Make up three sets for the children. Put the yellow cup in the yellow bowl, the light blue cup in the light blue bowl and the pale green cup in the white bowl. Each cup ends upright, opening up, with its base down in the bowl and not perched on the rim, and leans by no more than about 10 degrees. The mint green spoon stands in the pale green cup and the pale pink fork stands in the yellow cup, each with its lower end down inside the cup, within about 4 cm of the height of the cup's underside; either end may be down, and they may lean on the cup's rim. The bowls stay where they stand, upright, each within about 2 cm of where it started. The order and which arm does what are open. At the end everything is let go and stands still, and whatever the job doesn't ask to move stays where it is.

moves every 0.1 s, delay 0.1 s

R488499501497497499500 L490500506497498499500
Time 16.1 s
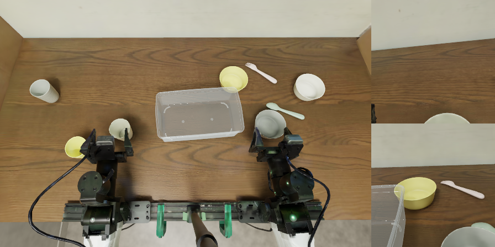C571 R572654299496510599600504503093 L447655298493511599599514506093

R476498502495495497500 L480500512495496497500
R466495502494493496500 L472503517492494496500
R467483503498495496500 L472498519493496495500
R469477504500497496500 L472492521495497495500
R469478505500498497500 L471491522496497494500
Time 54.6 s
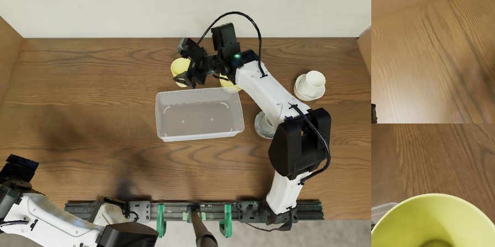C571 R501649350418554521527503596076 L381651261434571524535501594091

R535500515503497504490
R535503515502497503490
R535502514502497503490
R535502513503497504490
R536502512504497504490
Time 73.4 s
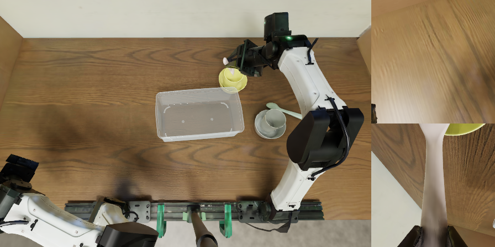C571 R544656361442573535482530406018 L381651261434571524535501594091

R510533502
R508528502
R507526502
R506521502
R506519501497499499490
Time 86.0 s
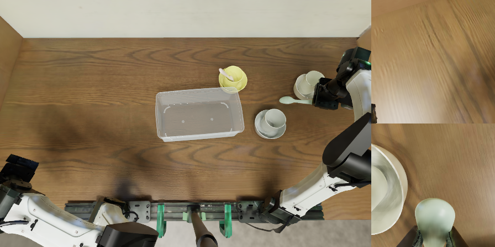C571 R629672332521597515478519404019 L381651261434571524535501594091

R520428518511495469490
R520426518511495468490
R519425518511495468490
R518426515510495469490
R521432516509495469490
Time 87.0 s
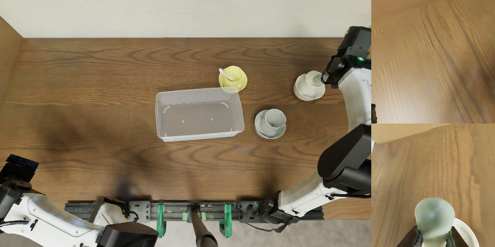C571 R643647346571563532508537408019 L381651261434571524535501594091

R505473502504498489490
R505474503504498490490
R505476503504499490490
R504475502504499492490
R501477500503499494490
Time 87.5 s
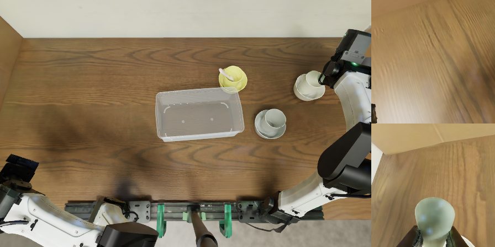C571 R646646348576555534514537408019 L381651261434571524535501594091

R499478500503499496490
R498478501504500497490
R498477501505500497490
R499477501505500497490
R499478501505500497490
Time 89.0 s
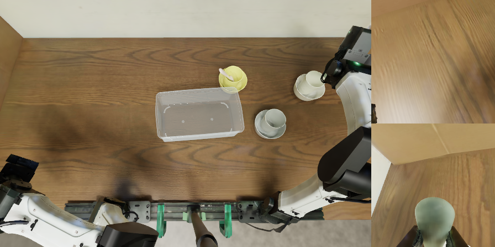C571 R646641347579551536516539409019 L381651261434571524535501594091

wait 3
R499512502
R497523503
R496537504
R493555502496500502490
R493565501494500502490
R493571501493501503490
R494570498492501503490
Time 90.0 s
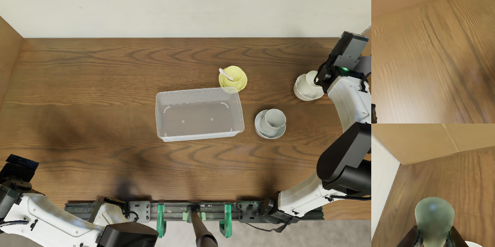C571 R645646351579546540519544412019 L381651261434571524535501594091

R494564497493501503490
R496553495494502502490
R496546494494502502490
R497539493495502502490
R498534493495502502490
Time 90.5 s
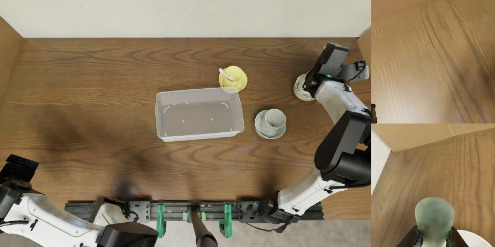C571 R644658353579547539519542411019 L381651261434571524535501594091

R498531492495502503523
R497530492495502503523
R497529492495502502518
R497529492494501502500
R496527492494501502500
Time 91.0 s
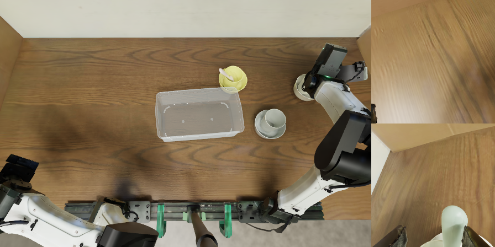C571 R644659353579547539518543412040 L381651261434571524535501594091

R495526491494501502500
R490518489494501502500
R485510486494501502500
R481497484496502502507
R479482483499502501507
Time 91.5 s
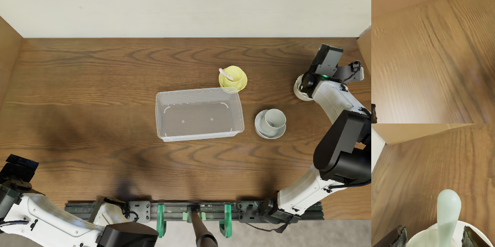C571 R640660351578551537519538409042 L381651261434571524535501594091

R480472483502503500526
R480470484503503500523
R481472485502503500534
R481471488503503500524
R489478493504503499512
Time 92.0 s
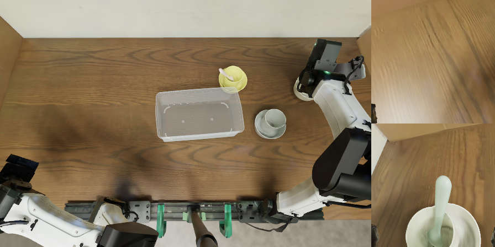C571 R631650346577553536519535408086 L381651261434571524535501594091

R496485497505503499500
R501495497503503500500
R501499497
R501499498
R501499498
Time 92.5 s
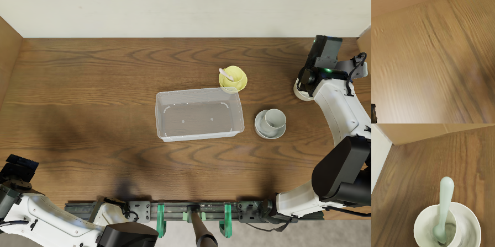C571 R629646345578551537518538409092 L381651261434571524535501594091

R501499499
hold
hold
hold
hold
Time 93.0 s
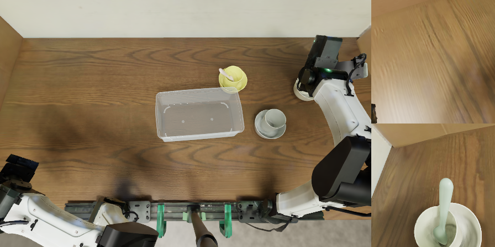C571 R629645345578551536516539409092 L381651261434571524535501594091

hold
hold
hold
hold
hold
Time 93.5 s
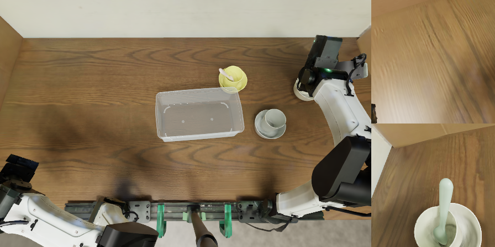C571 R629645345578551536516539409092 L381651261434571524535501594091

hold
hold
hold
hold
hold
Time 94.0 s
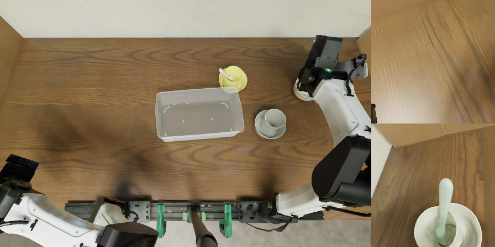C571 R629645345578551536516539409092 L381651261434571524535501594092

done
